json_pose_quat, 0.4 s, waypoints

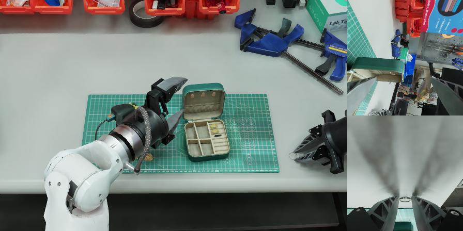R 470 -303 11, 8 60 -79, -99 12 -1, 18. L 547 -47 132, 72 -68 -14, 18 -2 98, 83. Camera 2 0 850, 57 -3 -82, -4 -100 0
{"right": {"position": [0.470, -0.303, 0.011], "rotation": [0.244, -0.627, 0.709, 0.211], "gripper": 0.018}, "left": {"position": [0.547, -0.047, 0.132], "rotation": [0.614, 0.676, 0.337, 0.228], "gripper": 0.083}}

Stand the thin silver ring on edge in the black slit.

{"right": {"position": [0.468, -0.304, 0.030], "rotation": [0.237, -0.627, 0.711, 0.210], "gripper": 0.015}, "left": {"position": [0.547, -0.047, 0.133]}}
